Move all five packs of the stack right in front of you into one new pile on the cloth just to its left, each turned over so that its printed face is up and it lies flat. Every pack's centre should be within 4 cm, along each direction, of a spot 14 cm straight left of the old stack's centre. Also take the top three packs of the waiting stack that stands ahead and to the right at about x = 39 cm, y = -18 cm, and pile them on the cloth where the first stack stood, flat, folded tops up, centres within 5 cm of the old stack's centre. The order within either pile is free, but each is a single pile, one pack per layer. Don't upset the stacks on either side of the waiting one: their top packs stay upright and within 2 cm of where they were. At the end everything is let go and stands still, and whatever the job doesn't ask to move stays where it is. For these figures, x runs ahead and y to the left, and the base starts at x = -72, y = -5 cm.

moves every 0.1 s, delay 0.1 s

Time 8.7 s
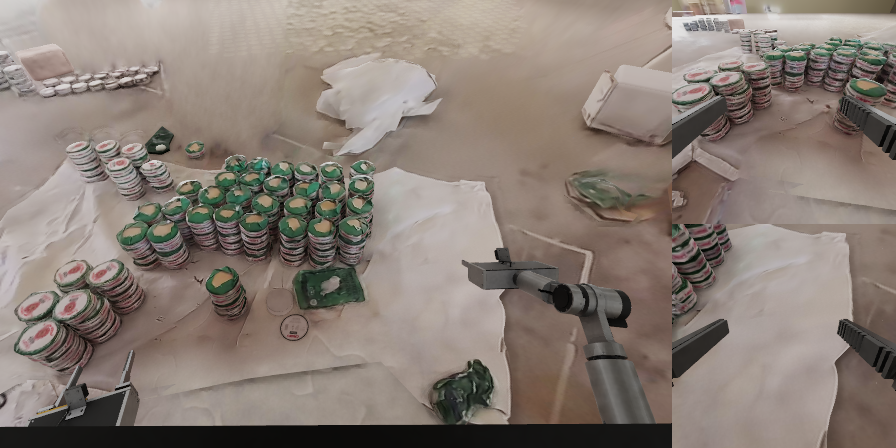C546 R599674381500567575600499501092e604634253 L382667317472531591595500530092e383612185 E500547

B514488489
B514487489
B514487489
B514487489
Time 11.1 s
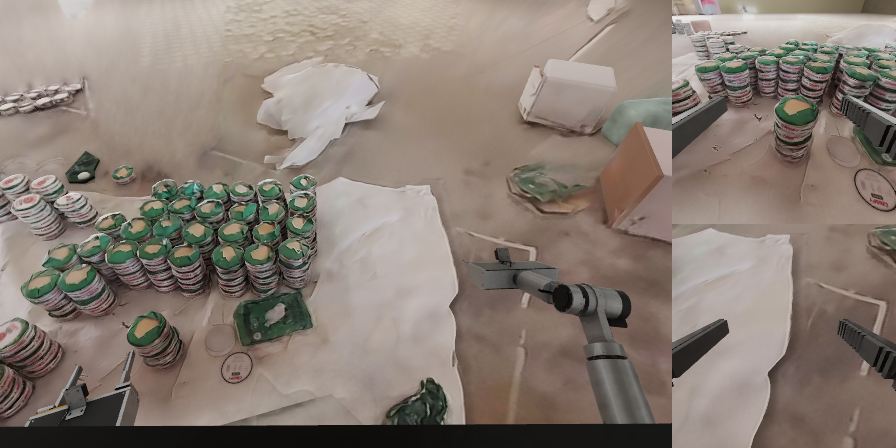C547 R600679381499567575600499503092e606639253 L383673313470531590595500531092e386617182 E500547

B514488489
B510491492
B506495495
hold
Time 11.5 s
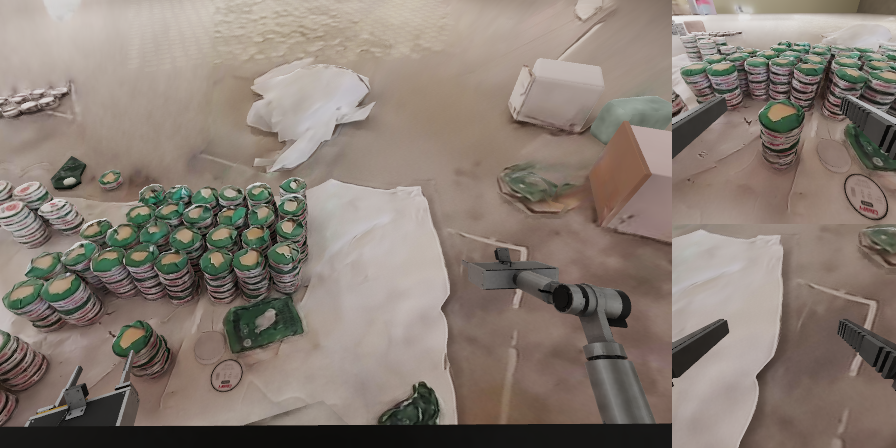C546 R598677379499567575600499502092e603636251 L381670313471531591595500530092e383615182 E500547

hold
hold
E600527
E600527
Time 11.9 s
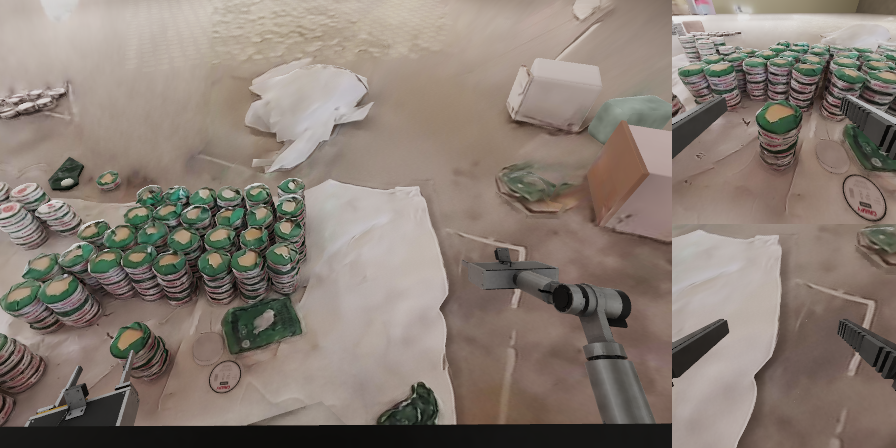C546 R598677379499567575600499502092e603636251 L380670313471531591595500531092e383615182 E505548

E555510
E512501
hold
hold
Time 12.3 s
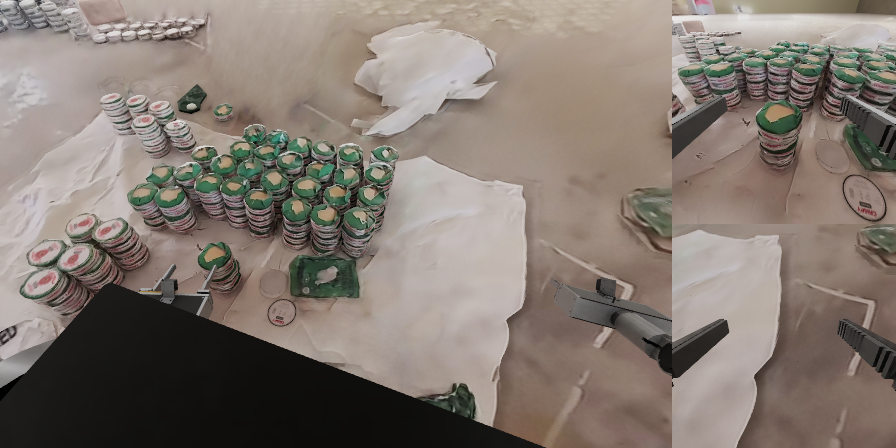C552 R636676340524567571595499469092e599636217 L409669349502531595600500497092e368614224 E520552

R500506500e500507500 L500507500e500507500
R500513500e500514500 L500514500e500514500
R500518500e500518500 L500518500e500518500
R500518500e500518500 L499518500e500518500
R500518500e500518500 L500518500e500518500
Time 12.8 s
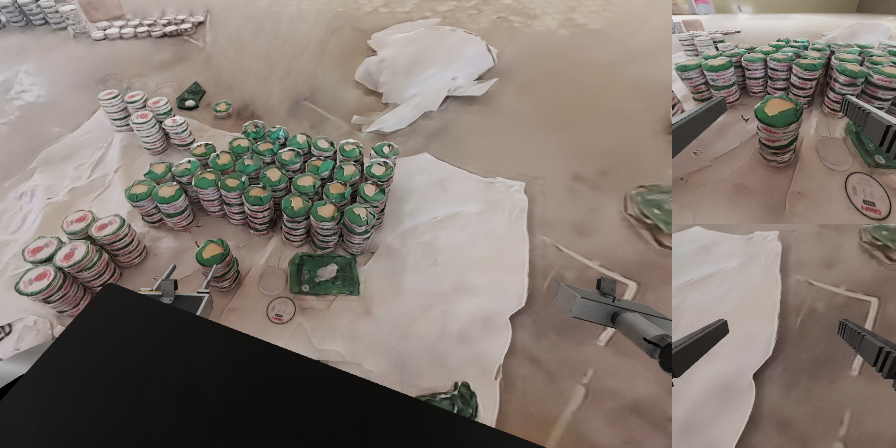C552 R644676336526566570594499467092e604635215 L417669351505531595600500495092e373614228 E520552

R500518500e500518500 L500518500e500518500
R500518500e500518500 L500518500e500518500
R500518501e500518500 L500518500e500518500
R500512500e500512500 L500512500e500512500
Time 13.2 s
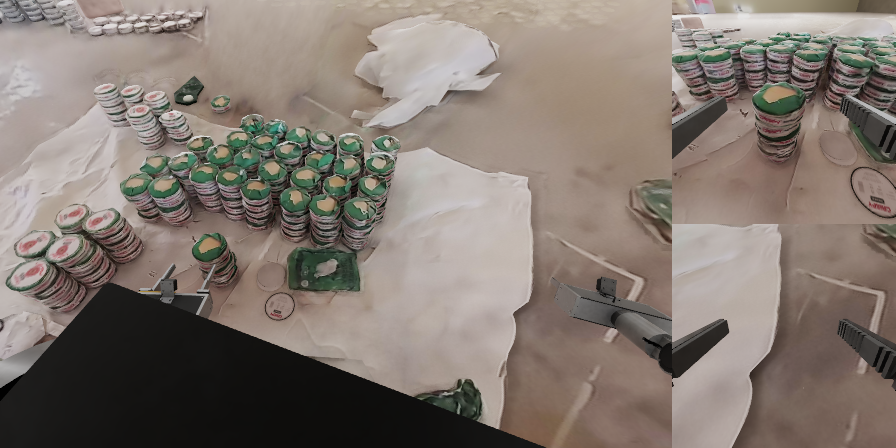C552 R640677336525567570595499468092e601635214 L412670348504531595600500496092e370614224 E520552

R500506500e500506500 L500506500e500506500
R500503500e500504500 L500503500e500504500
R500503500e500505500 L500503500e500504500
R500503500e500505500 L500503500e499505500
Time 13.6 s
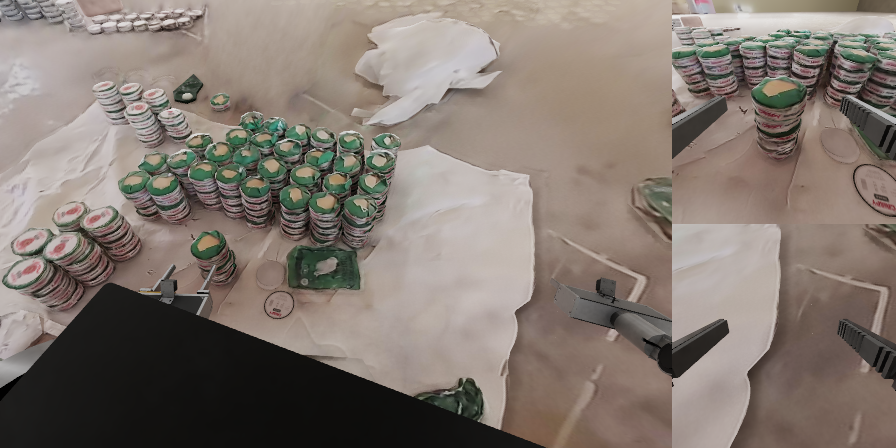C553 R643680334525567570594499467092e604638212 L416673347504531595600500496092e373617223 E520552

R500504500e500504500 L500504500e500505500
R500503500e500504500 L500503500e500504500
R500503500e500504500 L500503500e500504500
R500503500e501505501 L500503500e500505499
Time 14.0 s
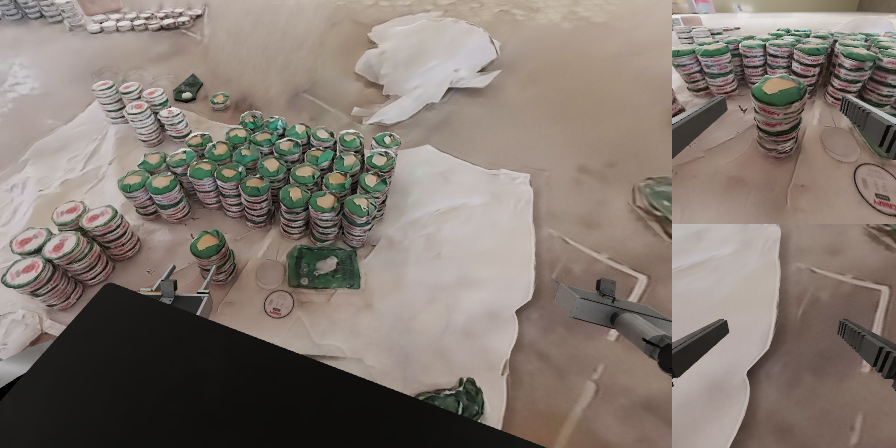C552 R643674339524567571595499468092e605633217 L416667350503531595600500497092e374611226 E520552

R500503500e501506500 L500503500e499506499
R500504500e500505500 L500504500e500505500
R500503500e500504500 L500503500e500504500
R500503500e500505500 L500503500e500504500
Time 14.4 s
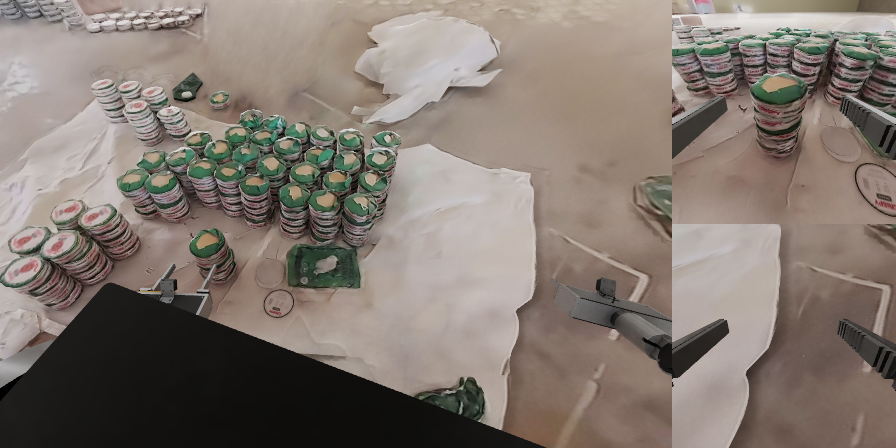C552 R643674339524567571595499468092e605633217 L416666350503531595600500497092e374611226 E520552

R500503500e500506500 L500503500e499505500
R500504500e500505500 L500504500e500505500
R500503500e500504500 L500503500e500504500
R500503500e501505500 L500503500e500504500
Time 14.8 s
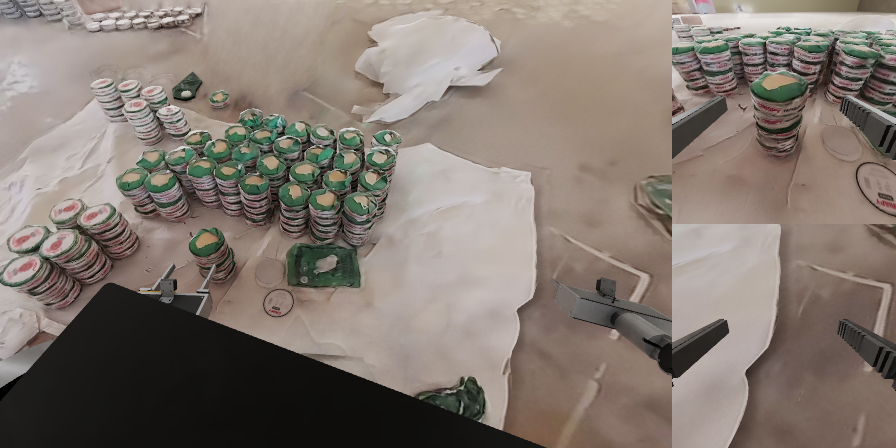C552 R641674339524567570595499468092e603633217 L413667350503531595600500497092e372611226 E520552

Re501505500 L500502500e500504500
Re500502500 Le500502500
Re500501500 Le500501500
Re500501500 Le500501500
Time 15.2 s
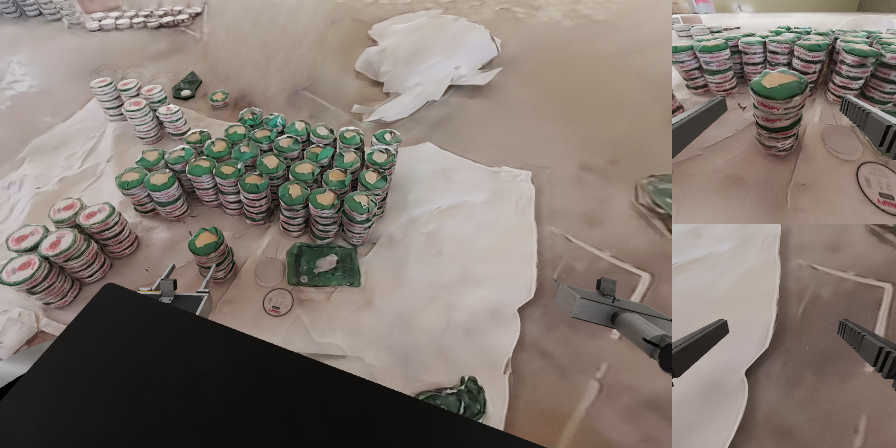C552 R641673339524567571595499468092e603632217 L413666350503531595600500497092e372611226 E520552

Re500501500 Le500501500
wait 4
L500501502502496486500
L500502504504492472500
L499502504505490465500
L499502505506490461500
L499503505506491457500
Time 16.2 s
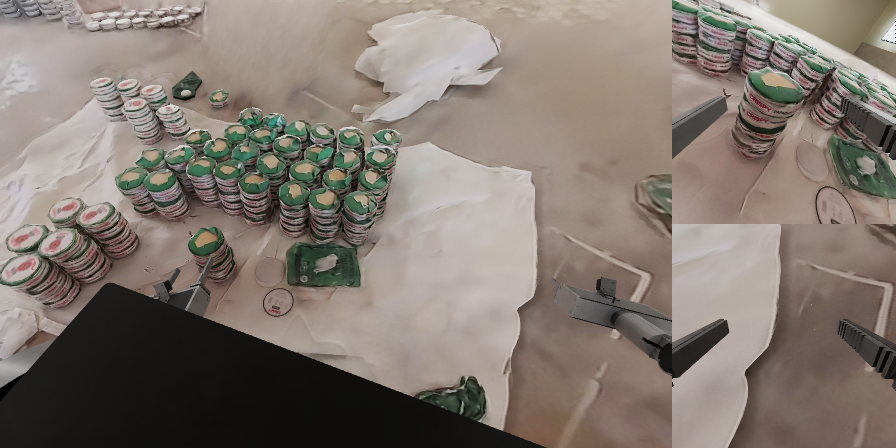C552 R641673339524567571595499468092e603632217 L413667352503522597585449509092e375614227 E520552

L499503506506491454500
L499504507507492451500
L500504507508494450500
L499506506507496447500
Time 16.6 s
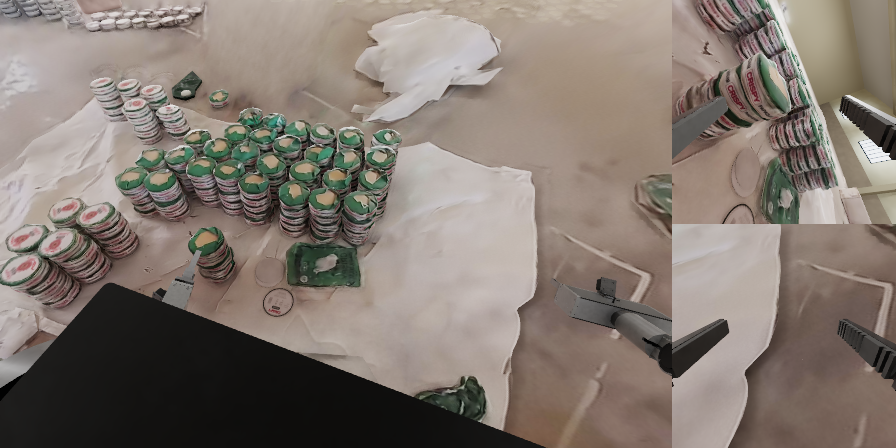C552 R641673339524567571595499468092e603632217 L412669354503510599525404509092e373617235 E520552

L499505506507497447500
L499505506507499447500
L500507507508500448500
L500507507507502451500
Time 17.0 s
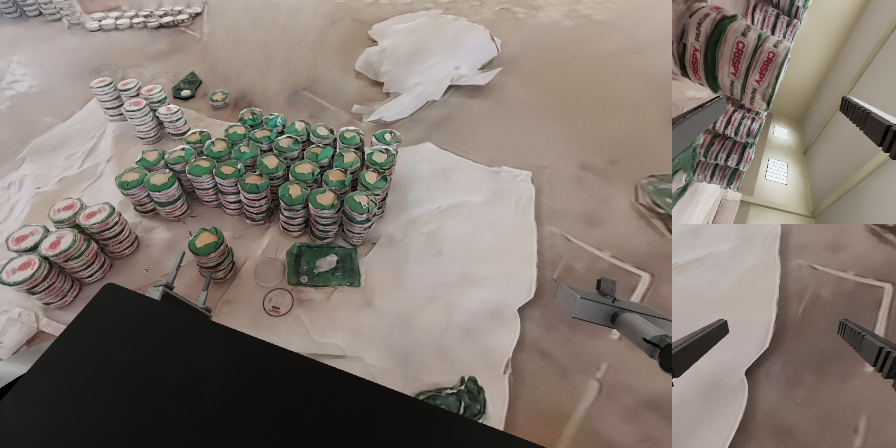C552 R641673339524567571595499468092e603632217 L412671356503498600454411500092e373622245 E520552

L500505506507504452500
L499506504506505456500
L500506503506506459500
L501505504505506463500
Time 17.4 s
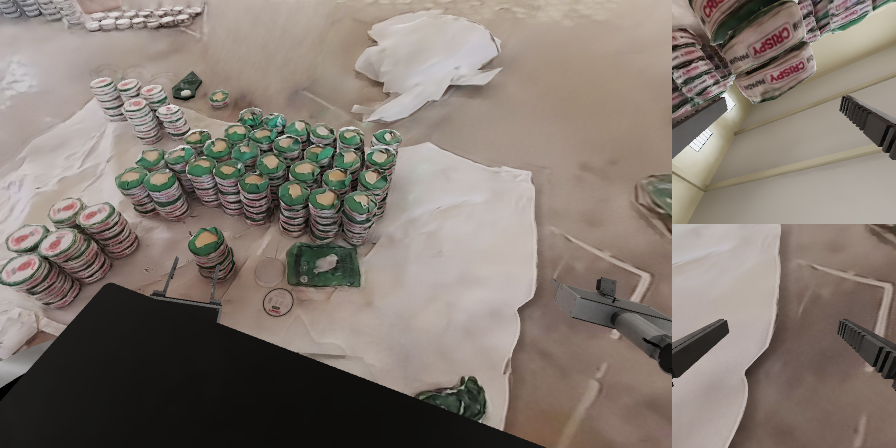C552 R641673339524567571595499468092e603632217 L411674358504486599406465498092e378627256 E520552

L501505503505506467500
L501502502503503483500
hold
hold
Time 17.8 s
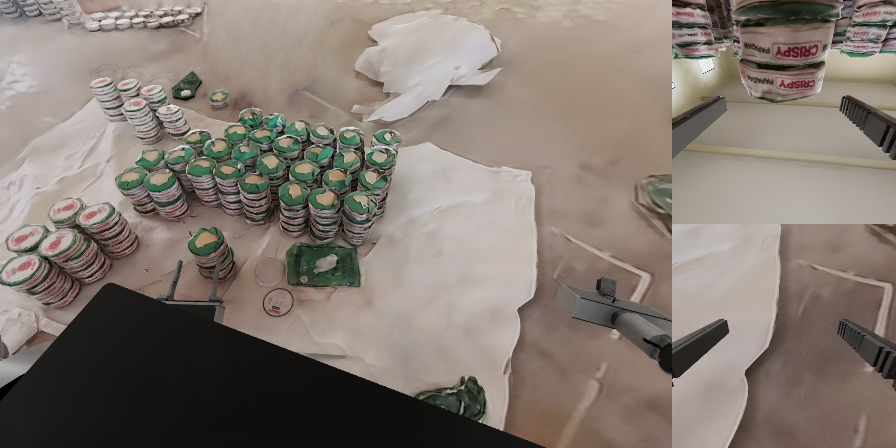C552 R641673339524567571595499468092e603632217 L411675359503479598400500503092e383630262 E520552

hold
hold
L500502507
L500503515
L500502521
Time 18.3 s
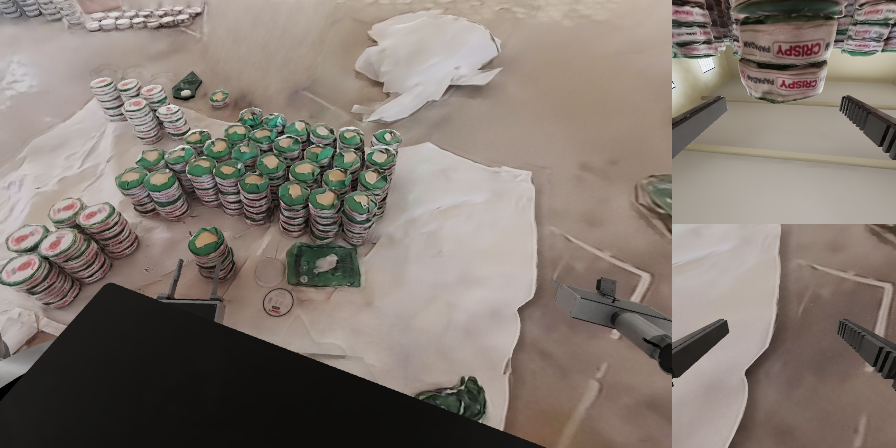C552 R641673339524567571595499468092e603632217 L411675362503479598400500504092e384630264 E520552

L500502524
L500501525
L501501524
L501500519
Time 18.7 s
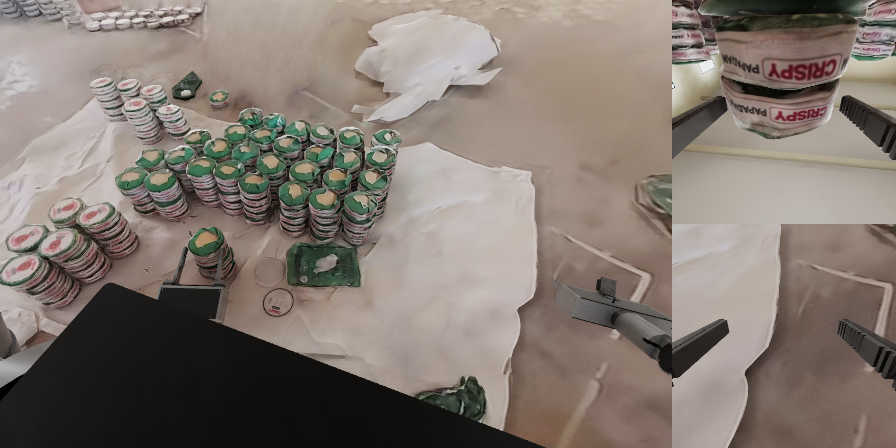C552 R641673339524567571595499468092e603632217 L411676372504479598400500504092e386631270 E520552

L501500515
L500500511
L500500508e498499510
L500501505499500500460e497499507
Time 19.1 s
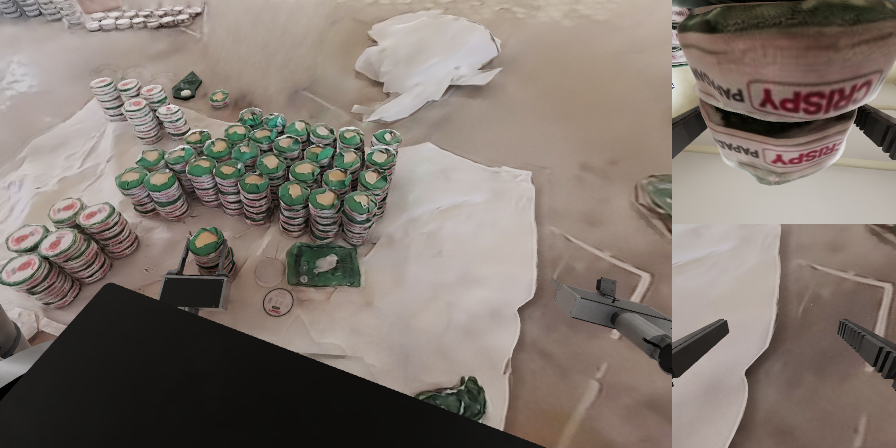C552 R641673339524567571595499468092e603632217 L412677377503480598400501504092e388631274 E520552

L501500502499500500460
L500500500500500500461
L500501500500500500461
L501500500500500500461
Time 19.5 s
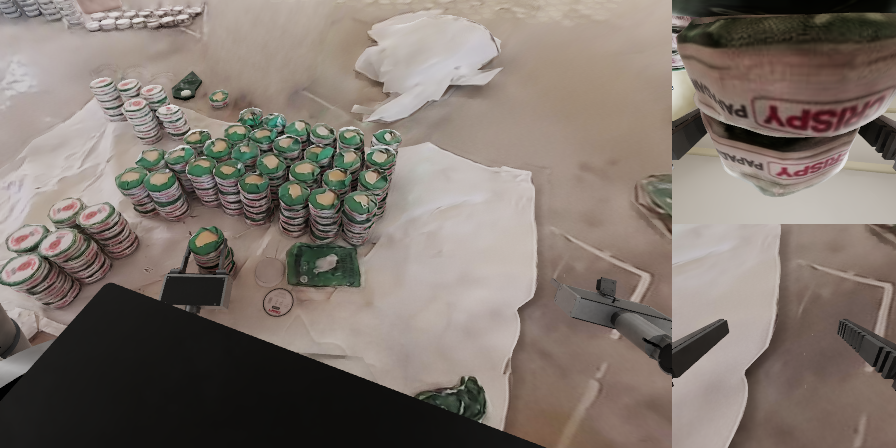C552 R641673339524567571595499468092e603632217 L412677378503480598400501503086e387631275 E520552

L500497500
L500494500
L499489499
L499485499
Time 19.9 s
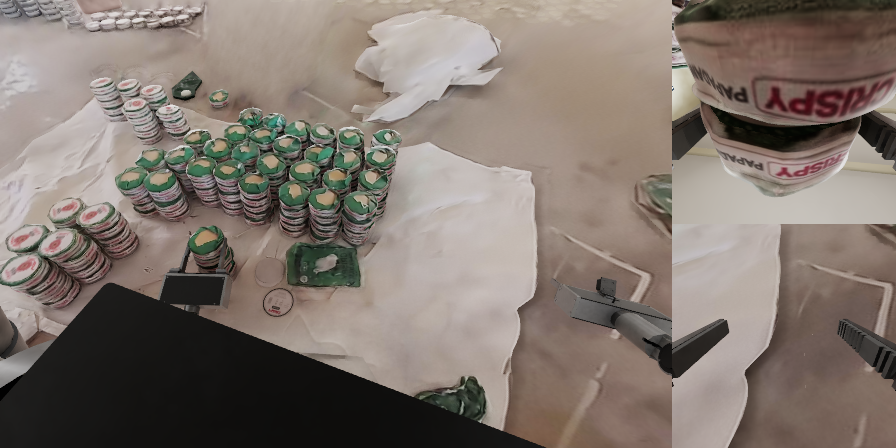C552 R641673339524567571595499468092e603632217 L412675377503481598400501503086e385630274 E520552

L499492499
hold
hold
hold
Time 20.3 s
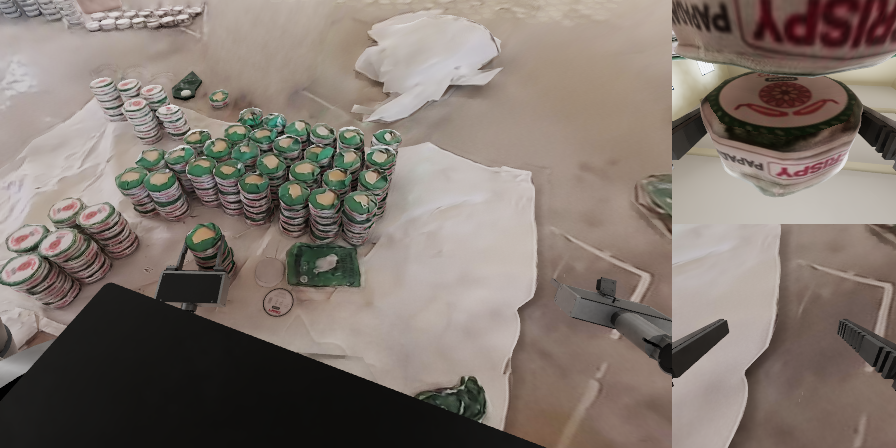C552 R641673339524567571595499468092e603632217 L412672377503481598400501503086e380628271 E520552

hold
L492493500499495513490
L484485499497490525490
L479486497495489531490
L477489496494489535490
L475492496492488538490
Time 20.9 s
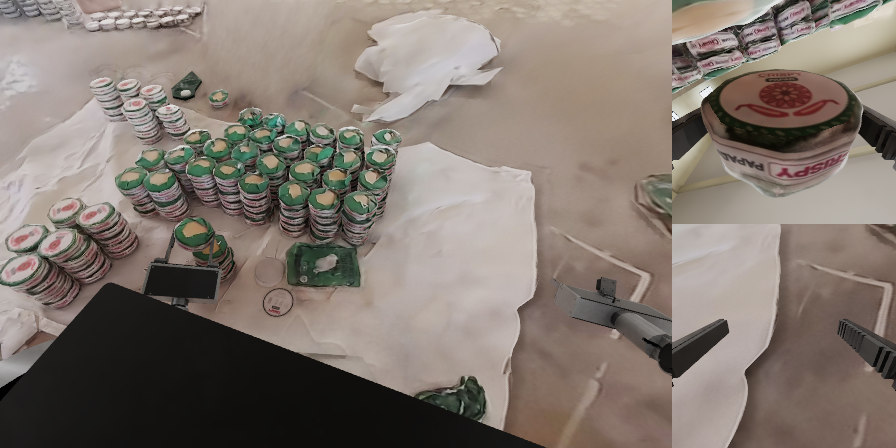C552 R641673339524567571595499468092e603632217 L404665377495486599412455489086e374625266 E520552

L475494496491488540490
L476499496489489542490
L476502496488490543490
L476508496487492544490
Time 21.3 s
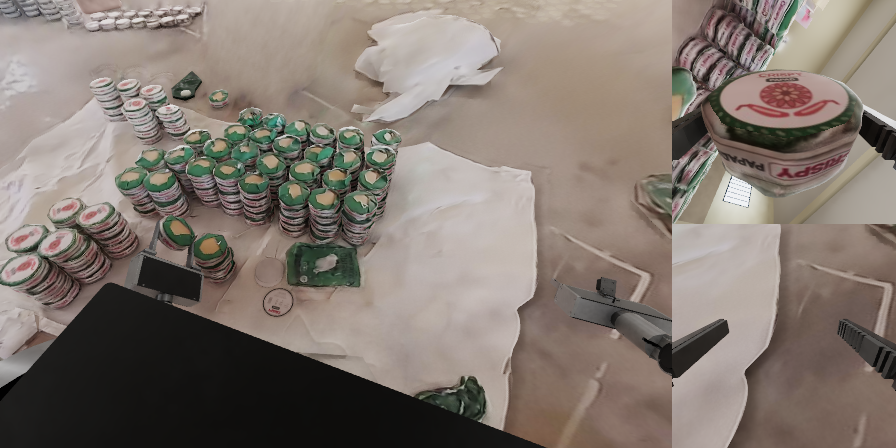C552 R641673339524567571595499468092e603632217 L393663375484495599460409489086e369622260 E520552

L477512497485492545490
L479517497484494544490
L480521498483495545490
L483527498482497544490
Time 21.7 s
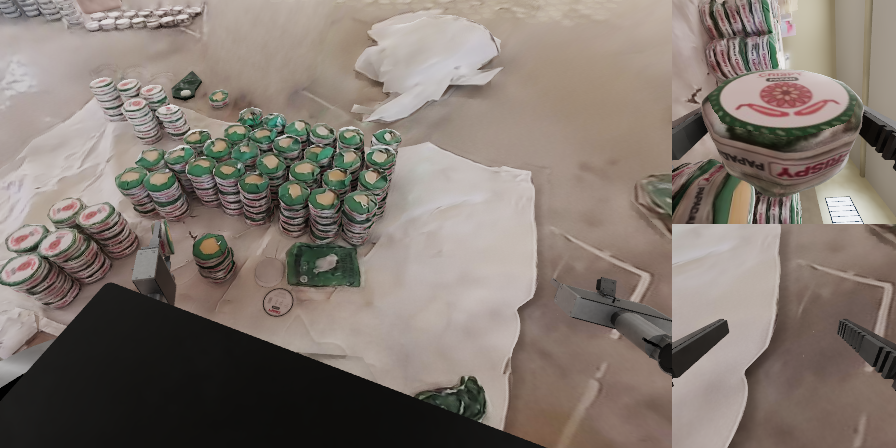C552 R641673339524567571595499468092e603632217 L385669375476503597522403509086e368621259 E520552

L484531498482498541490
L486535499483500540490e511508504
L488538499482502538490e514510506
L492541499483503535490
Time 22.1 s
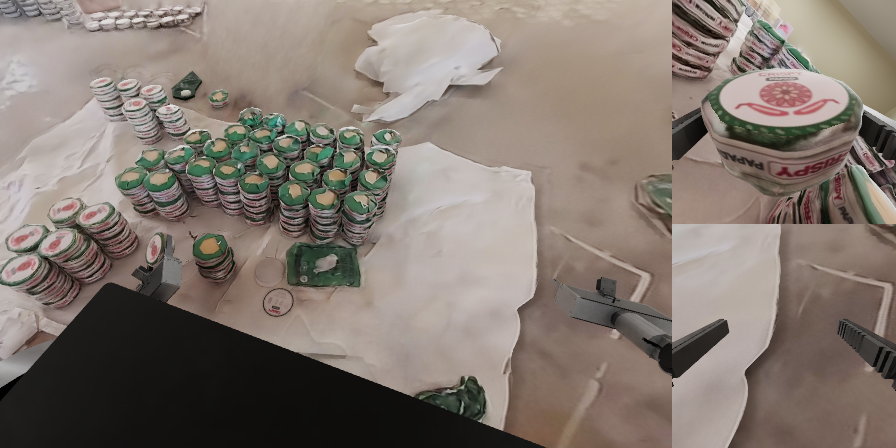C552 R641673339524567571595499468092e603632217 L377685373470514594579449533086e372624262 E520552

L494542499484503533490
L496541500486504529490
L498540500487505526490
L499529500493503514490
